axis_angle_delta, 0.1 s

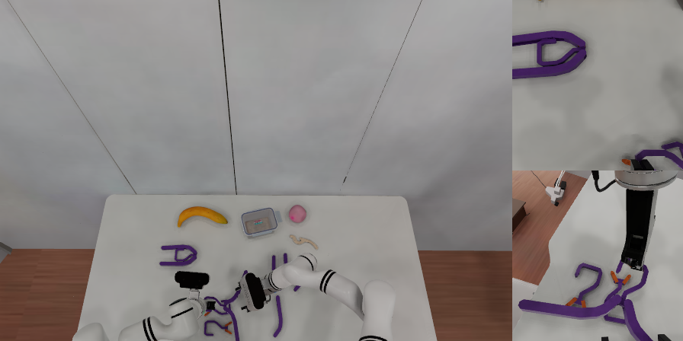R 315 6 95, -7 50 -86, 94 32 12, 57. L 307 133 64, 27 -4 -96, -10 -99 1, 5. Camera 67 -22 1351, 50 -1 -87, -1 -100 1

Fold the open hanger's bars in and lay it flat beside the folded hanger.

right position: -0.3 2.5 -1.3; rotation: 0.47 0.37 -0.80 17.6; gripper: 6.4
left position: 0.7 4.1 -0.1; rotation: 0.02 0.00 1.00 4.8; gripper: 0.0
